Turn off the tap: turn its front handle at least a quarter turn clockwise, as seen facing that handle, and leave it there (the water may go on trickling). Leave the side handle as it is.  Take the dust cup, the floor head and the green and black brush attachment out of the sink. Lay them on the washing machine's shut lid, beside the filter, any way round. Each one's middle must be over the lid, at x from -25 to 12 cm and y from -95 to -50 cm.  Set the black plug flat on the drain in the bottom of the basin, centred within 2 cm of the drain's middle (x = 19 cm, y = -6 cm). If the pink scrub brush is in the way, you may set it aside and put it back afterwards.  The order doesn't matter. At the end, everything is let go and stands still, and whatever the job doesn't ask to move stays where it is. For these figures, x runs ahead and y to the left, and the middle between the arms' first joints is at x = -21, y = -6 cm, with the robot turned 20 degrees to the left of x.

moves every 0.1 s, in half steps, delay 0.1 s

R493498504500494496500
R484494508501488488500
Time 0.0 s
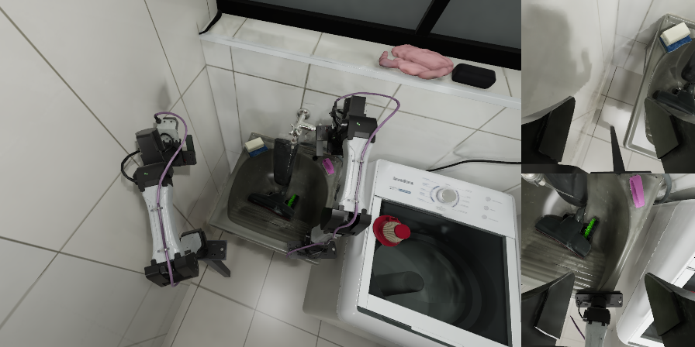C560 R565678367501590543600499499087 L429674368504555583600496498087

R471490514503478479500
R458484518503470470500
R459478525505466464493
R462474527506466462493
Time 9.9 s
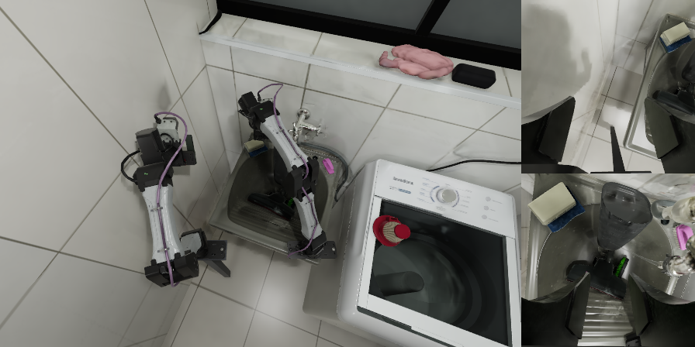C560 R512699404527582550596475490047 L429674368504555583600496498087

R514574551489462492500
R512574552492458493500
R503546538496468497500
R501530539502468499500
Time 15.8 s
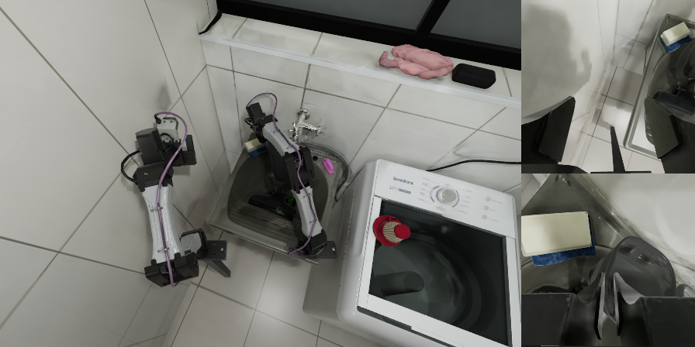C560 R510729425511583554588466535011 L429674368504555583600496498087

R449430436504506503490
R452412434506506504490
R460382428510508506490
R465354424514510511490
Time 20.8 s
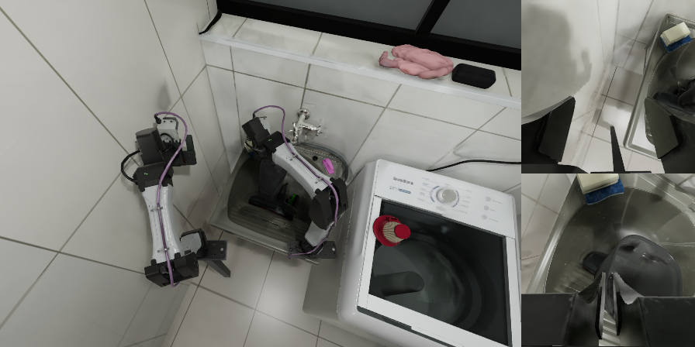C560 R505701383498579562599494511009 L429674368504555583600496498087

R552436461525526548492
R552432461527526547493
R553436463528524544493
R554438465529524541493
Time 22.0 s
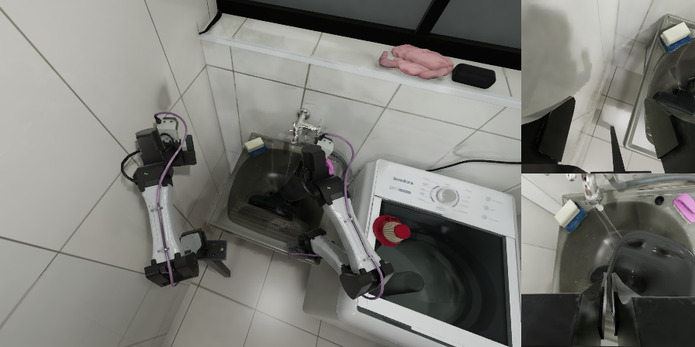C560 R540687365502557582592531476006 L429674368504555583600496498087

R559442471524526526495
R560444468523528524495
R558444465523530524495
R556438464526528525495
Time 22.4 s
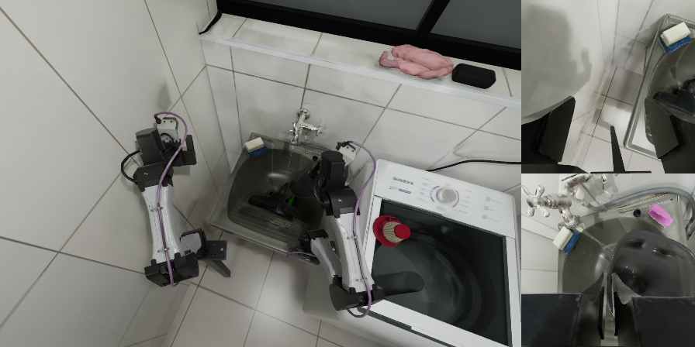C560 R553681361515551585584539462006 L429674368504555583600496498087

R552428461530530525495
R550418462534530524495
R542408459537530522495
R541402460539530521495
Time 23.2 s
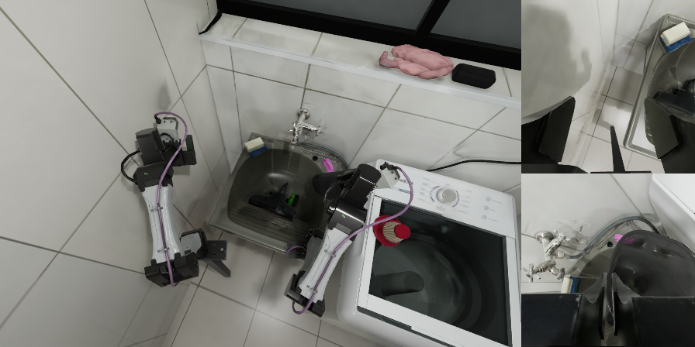C560 R579669348548543576551557436006 L429674368504555583600496498087

R526410467539530516495
R530410470539530516495
R533416477537526517495
R534422483537522517495
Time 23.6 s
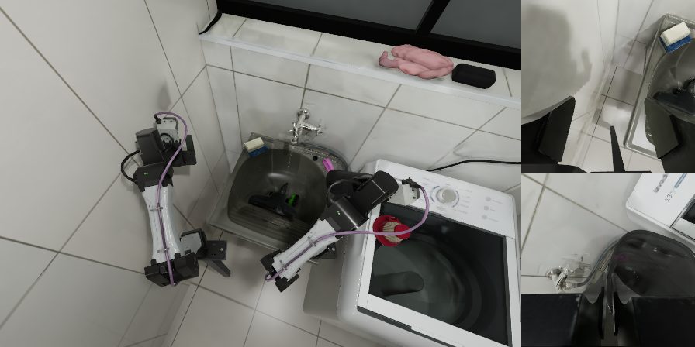C560 R590661339565540565527567431006 L429674368504555583600496498087

R536426487537518517495
R537430489537516517495
R538434486539514516495
R539440485538512515495
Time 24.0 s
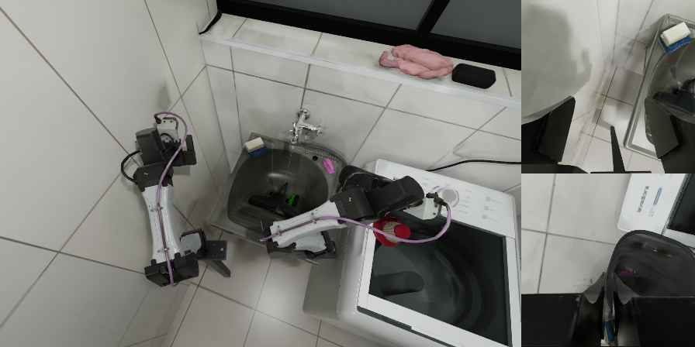C560 R604655332573543553502577436006 L429674368504555583600496498087

R539446483538510515495
R539448483538506515495
R540450481538504515495
R540452481540504514495
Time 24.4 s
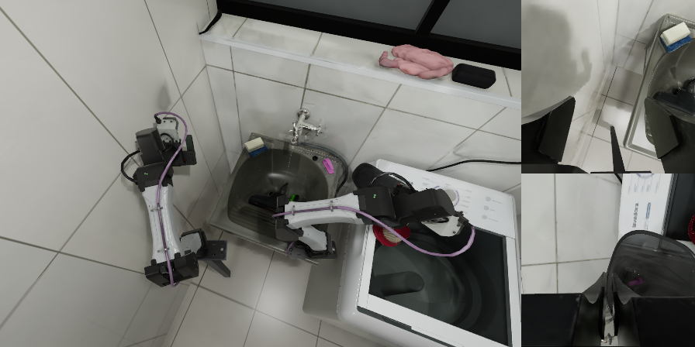C560 R614653325575545548486582444006 L429674368504555583600496498087

R537458480540502514495
R534462479540502514495
R532460478542502513495
R532462478542502513495
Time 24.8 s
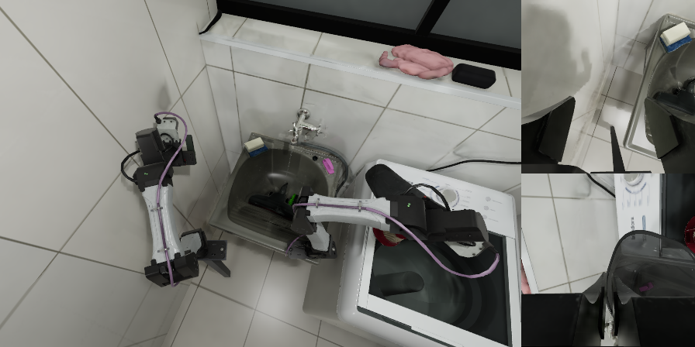C560 R627654315574549546472585456006 L429674368504555583600496498087

R533468477545502514495
R532470475545502516495
R532474473547502515495
R532474473547502515495
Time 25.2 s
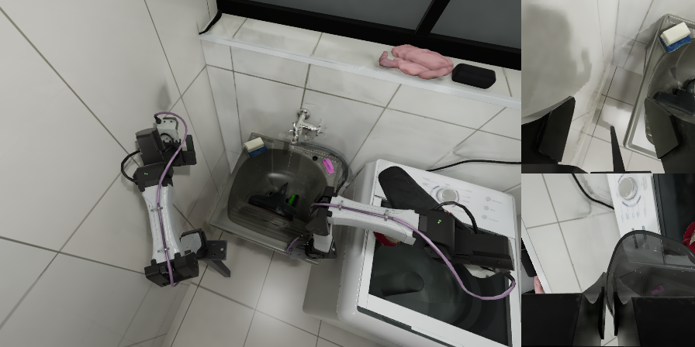C560 R637656306573550547461586468006 L429674368504555583600496498087

R532478473548502517495
R532478475550502516495
R532480473551504517495
R530482474552506519495
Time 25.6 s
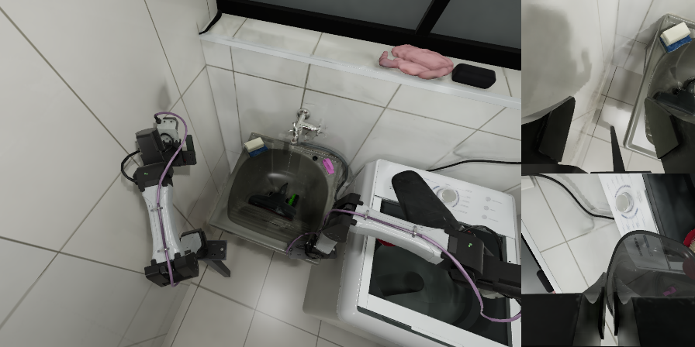C560 R646660295571552548451585482006 L429674368504555583600496498087

R530482474552508519495
R530484474554510520495
R530486474555512522495
R532486471555514522495
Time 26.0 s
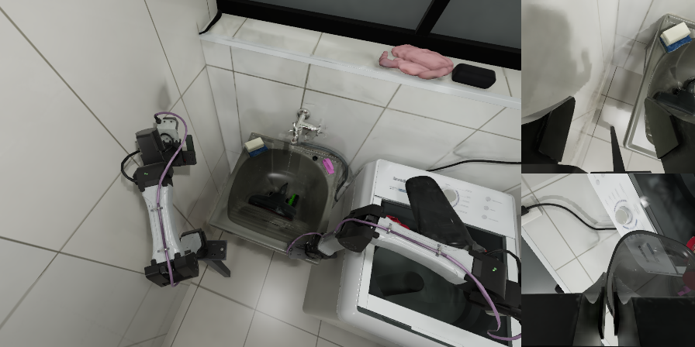C560 R655665286569553549441581496006 L429674368504555583600496498087

R532484471555518522495
R532484469555520522495
R533482466555522522495
R537482462554526520495
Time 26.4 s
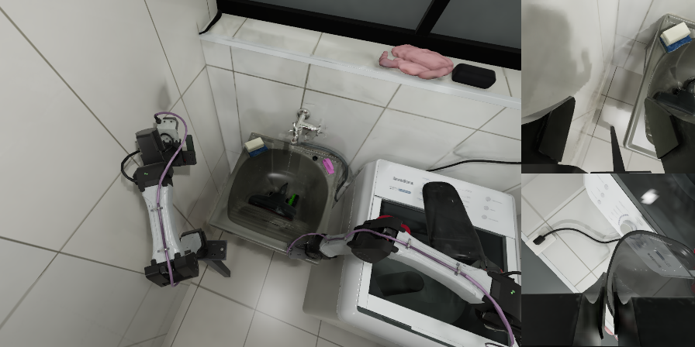C560 R663671276568555549433573513006 L429674368504555583600496498087

R535484458553528521495
R536486456552532519495
R524474473542524513495
R524474473540522509495
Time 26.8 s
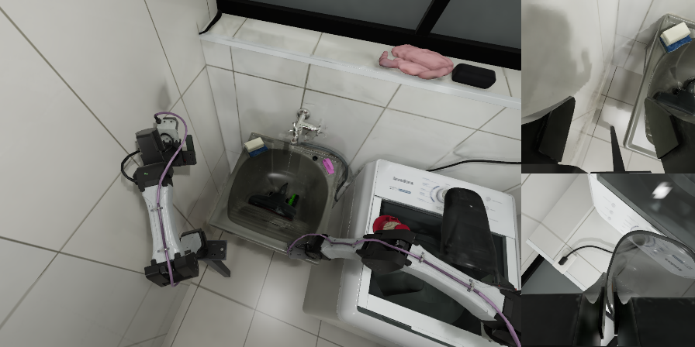C560 R671676267569556546428562532006 L429674368504555583600496498087

R525470474538520504495
R527472473537520502495
R518472482531516500495
R518470487529512499495
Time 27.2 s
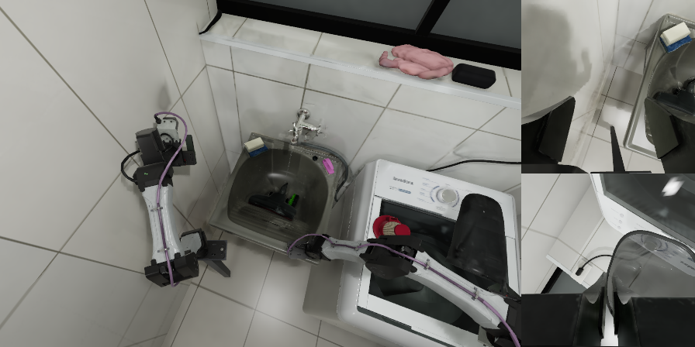C560 R675679261570556544429554545006 L429674368504555583600496498087

R517466489528510498495
R518466491529510495495
R514468493527510496495
R511466495527508496495
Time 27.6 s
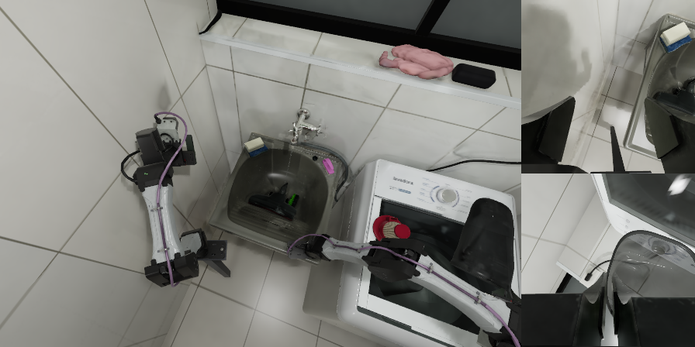C560 R678680258571557542430551550006 L429674368504555583600496498087

R509470496527506496495
R511474495527506496495
R511470495524506495495
R508462498523504493495
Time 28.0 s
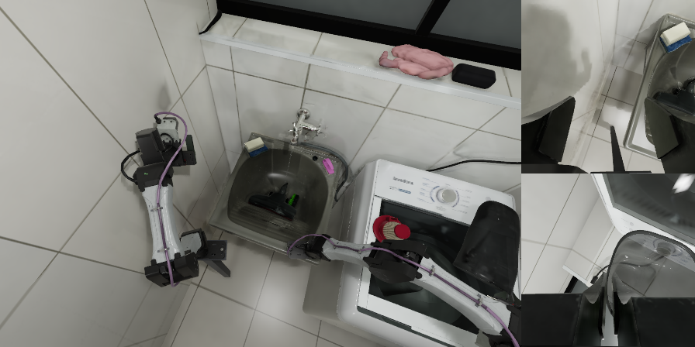C560 R680682256572557541431548555006 L429674368504555583600496498087

R504458503521502492495
R503456505520500490495
R501454506520500490495
R501454506520500490495
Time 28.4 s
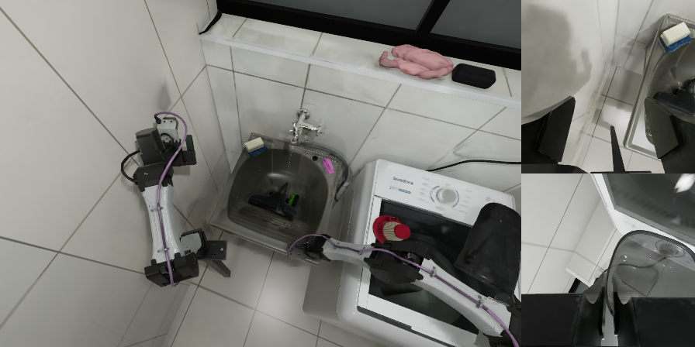C560 R680683255572557540432547556006 L429674368504555583600496498087

R499454507520500490495
R498458510520498490495
R498466514518496491495
R499472516514494491495
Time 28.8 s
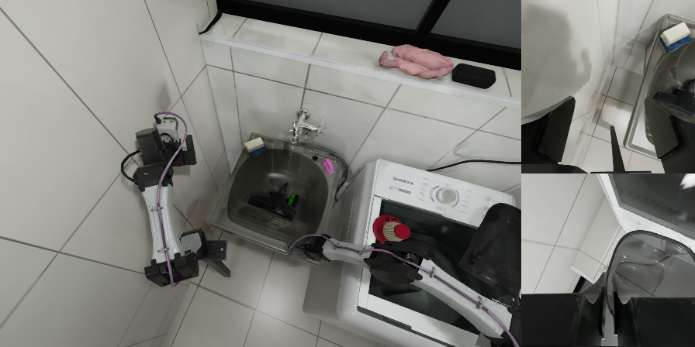C560 R680681254573555540434545559006 L429674368504555583600496498087

R499478516510494493495
R499484512505496496495
R499490507
R498494505
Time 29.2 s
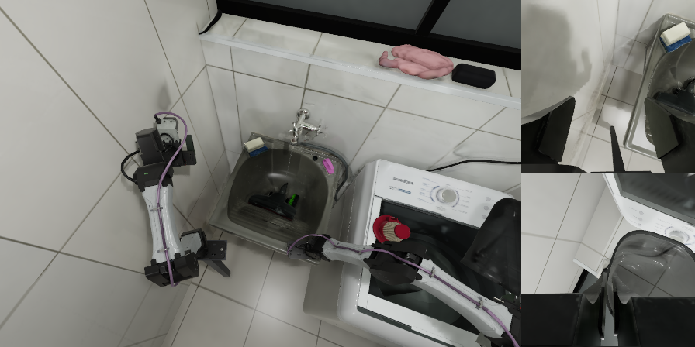C560 R680678255574551544434544561006 L429674368504555583600496498087

R499498503
hold
hold
R497508499494504501495
R497518495491508504495
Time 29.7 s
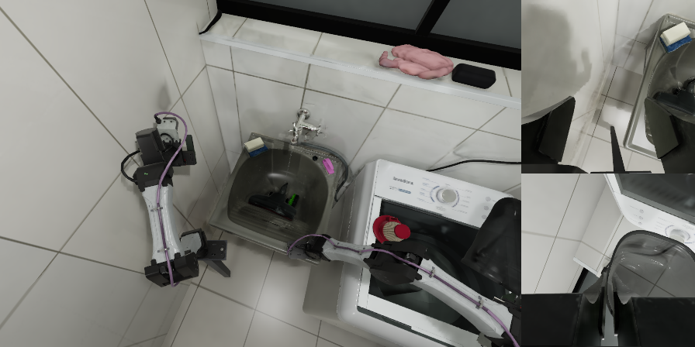C560 R681678255574550544434544561006 L429674368504555583600496498087

R494536487484516508495
R489544483475524512495
R488542479469528513495
R493534477463530511495
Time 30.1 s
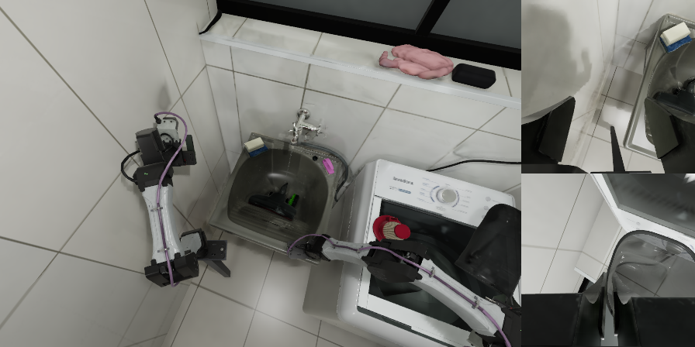C560 R680686254574556539435542563006 L429674368504555583600496498087

R498536477461532510495
R499542476461532512495
R499546471460534513495
R500542464459534511495
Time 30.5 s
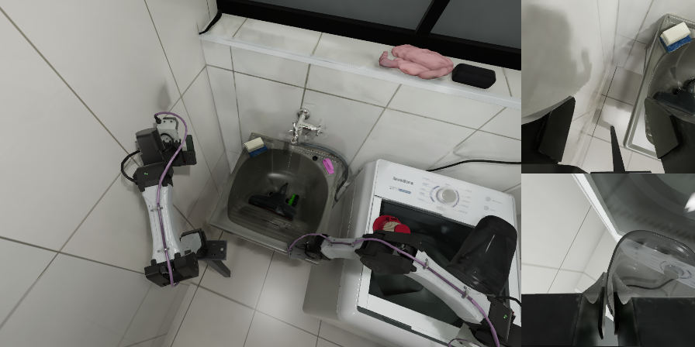C560 R678694252572566522439545565006 L429674368504555583600496498087

R502540459461532510495
R508534456464528509495
R521524452473514504495
R533520448484502503495
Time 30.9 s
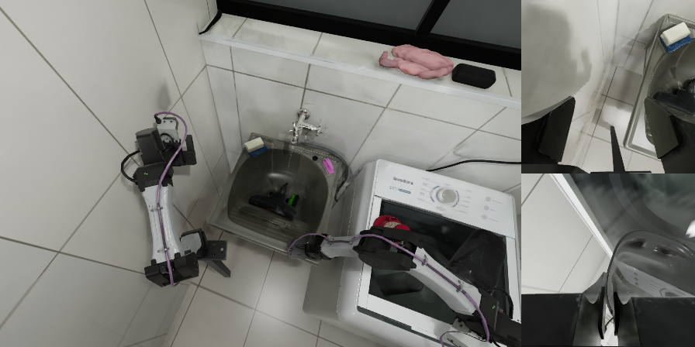C560 R678703249568573507442548566006 L429674368504555583600496498087

R541524447493492504495
R539534452497488508495
R522542467503486512495
R505534482503490512495
